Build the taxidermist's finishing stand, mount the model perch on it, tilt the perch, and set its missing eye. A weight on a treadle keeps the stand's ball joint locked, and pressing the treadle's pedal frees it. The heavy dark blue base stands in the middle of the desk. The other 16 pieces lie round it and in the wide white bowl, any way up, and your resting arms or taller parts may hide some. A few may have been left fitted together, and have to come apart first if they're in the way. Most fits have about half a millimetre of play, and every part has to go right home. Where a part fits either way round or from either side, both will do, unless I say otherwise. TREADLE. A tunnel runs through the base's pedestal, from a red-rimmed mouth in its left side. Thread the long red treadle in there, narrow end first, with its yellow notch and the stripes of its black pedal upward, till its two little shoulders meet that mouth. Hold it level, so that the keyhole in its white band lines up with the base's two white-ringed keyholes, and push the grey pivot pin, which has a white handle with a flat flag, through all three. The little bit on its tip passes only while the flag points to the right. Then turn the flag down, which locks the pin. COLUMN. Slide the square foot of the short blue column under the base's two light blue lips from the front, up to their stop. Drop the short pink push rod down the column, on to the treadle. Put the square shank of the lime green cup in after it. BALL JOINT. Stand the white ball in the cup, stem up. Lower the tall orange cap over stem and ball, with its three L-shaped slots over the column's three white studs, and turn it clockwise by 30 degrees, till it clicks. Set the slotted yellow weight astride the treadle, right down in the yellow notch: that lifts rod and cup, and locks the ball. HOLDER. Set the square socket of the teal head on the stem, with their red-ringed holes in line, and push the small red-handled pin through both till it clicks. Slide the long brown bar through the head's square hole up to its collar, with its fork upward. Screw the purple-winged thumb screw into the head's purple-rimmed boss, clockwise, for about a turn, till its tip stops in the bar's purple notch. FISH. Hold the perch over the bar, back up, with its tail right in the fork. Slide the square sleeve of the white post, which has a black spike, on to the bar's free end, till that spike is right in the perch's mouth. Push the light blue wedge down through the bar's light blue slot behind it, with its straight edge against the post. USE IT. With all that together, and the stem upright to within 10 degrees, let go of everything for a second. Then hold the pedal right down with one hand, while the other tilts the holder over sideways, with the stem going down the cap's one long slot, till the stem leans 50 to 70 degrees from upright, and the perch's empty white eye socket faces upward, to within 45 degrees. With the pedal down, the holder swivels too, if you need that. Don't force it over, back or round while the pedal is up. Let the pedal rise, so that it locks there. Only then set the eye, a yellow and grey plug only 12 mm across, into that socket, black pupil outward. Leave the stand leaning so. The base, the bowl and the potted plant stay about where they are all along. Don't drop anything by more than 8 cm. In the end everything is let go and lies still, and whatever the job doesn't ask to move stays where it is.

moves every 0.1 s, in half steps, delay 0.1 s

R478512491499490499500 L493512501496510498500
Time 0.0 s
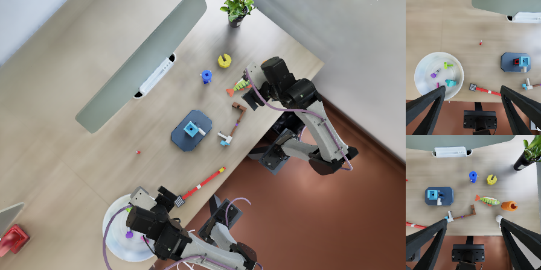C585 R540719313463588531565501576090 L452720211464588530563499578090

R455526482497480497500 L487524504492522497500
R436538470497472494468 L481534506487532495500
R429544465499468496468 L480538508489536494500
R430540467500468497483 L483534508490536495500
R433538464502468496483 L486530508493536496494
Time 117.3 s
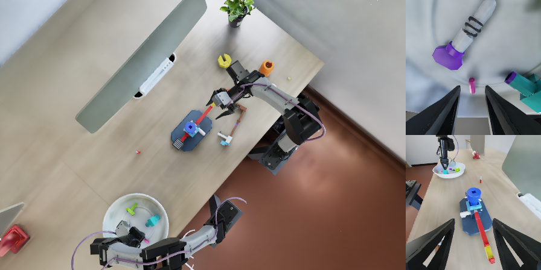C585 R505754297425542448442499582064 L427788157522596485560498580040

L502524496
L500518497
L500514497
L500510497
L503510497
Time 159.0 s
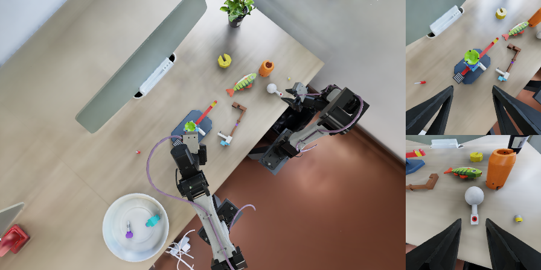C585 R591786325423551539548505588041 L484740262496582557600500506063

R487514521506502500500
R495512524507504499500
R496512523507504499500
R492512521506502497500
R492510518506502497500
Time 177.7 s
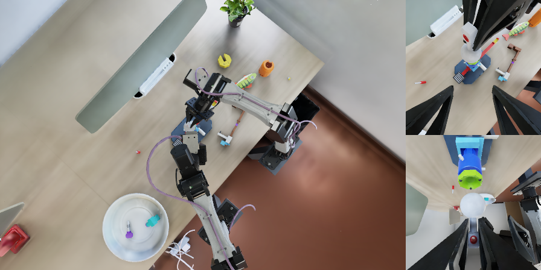C585 R483739281455567441578498437015 L484740262496582557600500506063

R498506504506500500490
R498504504
hold
hold
hold
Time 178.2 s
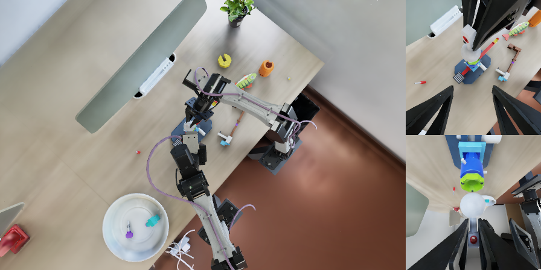C585 R482740281455569443578499437015 L484740262496582557600500506063

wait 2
R503504500500490500490
R504508502500480500490
R503514503499472501490
R504516504499466501490
R511514500496464501490
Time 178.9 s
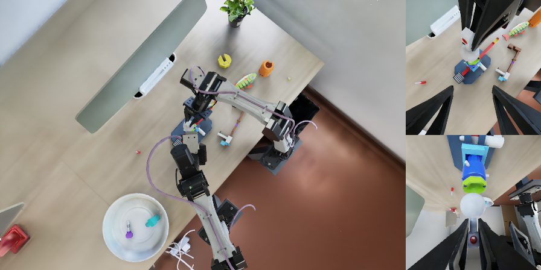C585 R481743282461570440584500446015 L484740262496582557600500506063

R514508498494464503490
R517508495493474501490
R517508495494484500490
R516510496493498498490
R510512499493510498490
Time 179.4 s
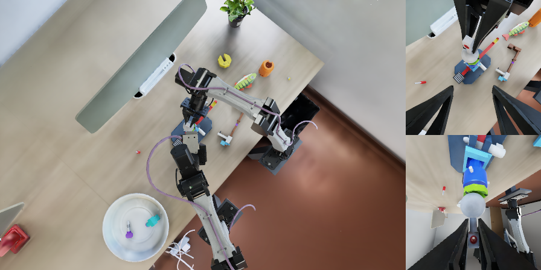C585 R482745281469569435591502459015 L484740262496582557600500506063

R508512500494518497490
R507510502497524494490
R506510500499526493490
R503510500497528491490
R503510500497528491490
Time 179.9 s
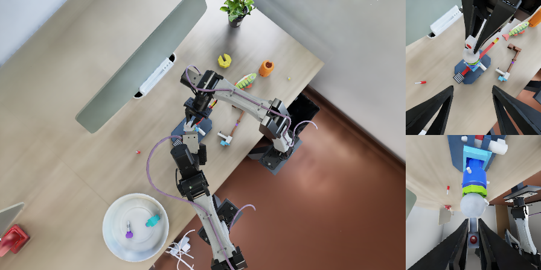C585 R483746282460567437586503449015 L484740262496582557600500506063

R500508503499526493490
R499508501499522493490
R499508501499518493490
R499508501500512492490
R500508500502508493490
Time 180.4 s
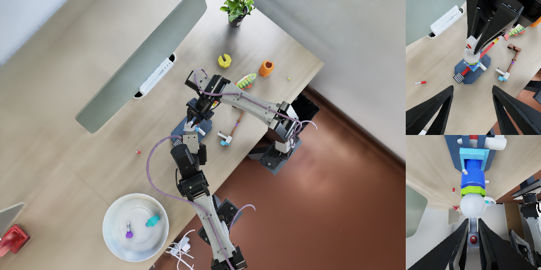C585 R483746282453566441579501438015 L484740262496582557600500506063

R500508500503504494490
R503508500503502494490
R504508499
R503508497
R501506499
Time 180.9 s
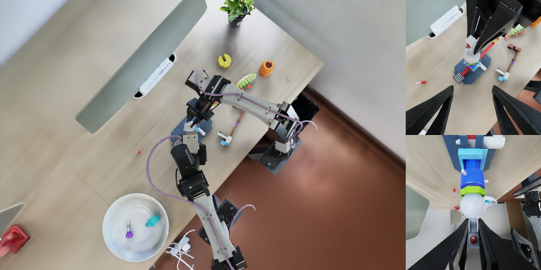C585 R483746282453566442577499436015 L484740262496582557600500506063

R501506499
R501506499
R500502500
R500498500500500500490
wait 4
R500498500501500501525
R500498500501500501525
R500498500500500500520
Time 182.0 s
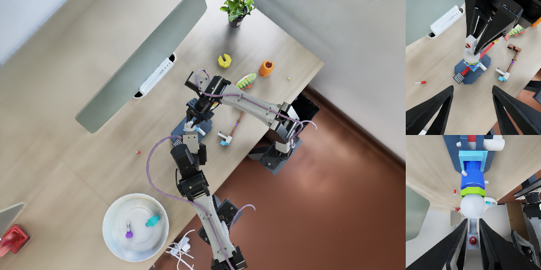C585 R483747281454569444577499436038 L484740262496582557600500506063

R499490501
R497488503
R497488503
R497488503
R497488503
R497488500
R499490499
R500494497
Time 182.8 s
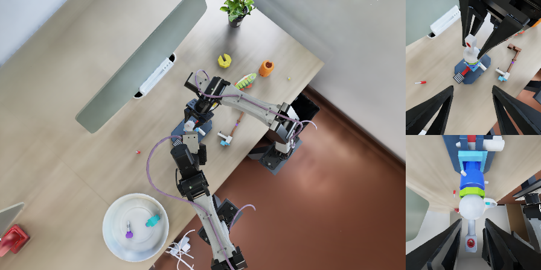C585 R483746281454568444577500437038 L484740262496582557600501506063

hold
hold
hold
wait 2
R513486520501500501500 L493504498502512496500
R526472539504500502500 L486506497504522493500
